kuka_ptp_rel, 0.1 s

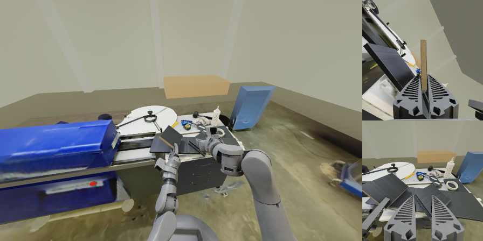R joints -57 -7 -12 -146 44 -78 -45, 541 -99 200, 82 11 -57, 13 -99 -1, 54. L joints 74 -5 21 -91 -47 -28 -5, 554 81 118, 100 -2 -1, 0 -57 82, 21. Base. Camera 55 23 682, 82 2 -57, 3 -100 1

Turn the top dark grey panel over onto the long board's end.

R: PTP_REL {A1 3.49, A2 -2.41, A3 0.41, A4 4.89, A5 0.63, A6 0.81, A7 3.97}
R: GRIP(54.8)
L: PTP_REL {A1 0.22, A2 0.02, A3 -1.93, A4 0.73, A5 -8.32, A6 3.10, A7 -5.16}
L: GRIP(0.0)
